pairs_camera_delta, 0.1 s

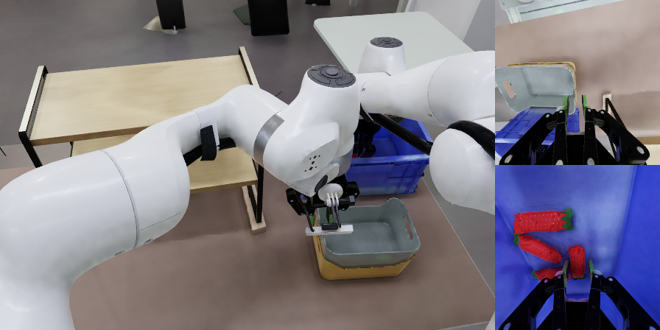R 307 -25 1098, -2 69 72, -3 -72 69, 43. L 148 106 800, 9 68 72, -99 11 2, 32. Camera 806, 0 -69 -73

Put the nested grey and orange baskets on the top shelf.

R: position x=+0 y=-3 z=-4 rotation rx=+0.0 ry=+0.0 rz=+0.0 grip=-1 | L: position x=+1 y=+3 z=+3 grip=+1
